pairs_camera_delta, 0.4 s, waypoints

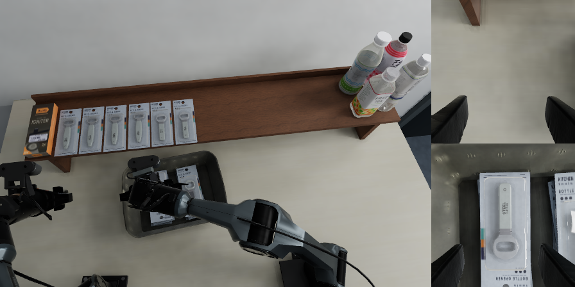R -181 140 812, -12 13 98, 98 -14 14, 67. L -424 136 705, -7 2 100, 99 -11 8, 66. Camera 902, 2 -45 -89

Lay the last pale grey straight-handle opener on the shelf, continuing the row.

R: position x=-5 y=+4 z=+53 rotation rx=-4.2 ry=+1.7 rz=-1.6 grip=-1 | L: grip=+1
